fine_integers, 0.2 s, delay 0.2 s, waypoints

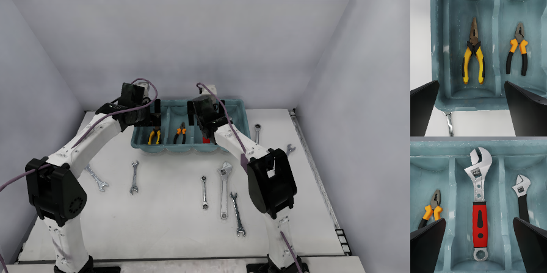R 559 -84 162, 89 1 -45, 1 -100 0, 92. L 521 157 182, 74 -1 -67, -1 -100 0, 91. Camera -52 -66 799, 62 -2 -79, -2 -100 0
55917,-8401,16209,-26689,-146,-16427,9206,52071,15734,18191,28656,-133,12708,9145

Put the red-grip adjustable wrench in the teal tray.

56020,-8221,15652,-26795,-264,-16291,9238,52117,15729,18258,28616,-161,12662,9260
